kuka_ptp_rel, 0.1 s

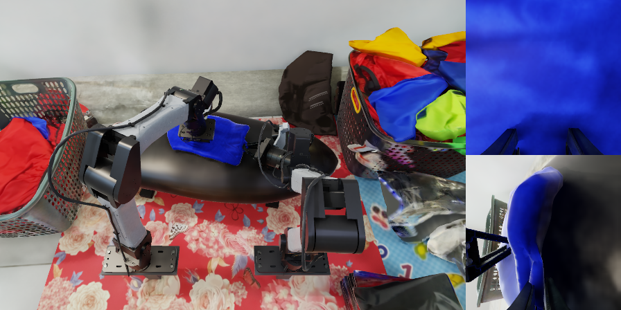R joints -2 77 23 23 -52 45, 309 -93 313, 55 77 -32, 10 -44 -89, 9. L joints -27 101 81 -54 -6 -19, 350 55 306, 27 -3 -96, -12 -99 -1, 34. Camera -190 -48 1046, 54 0 -84, 0 -100 0

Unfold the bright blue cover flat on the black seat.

R: GRIP(0.0)
L: GRIP(34.0)
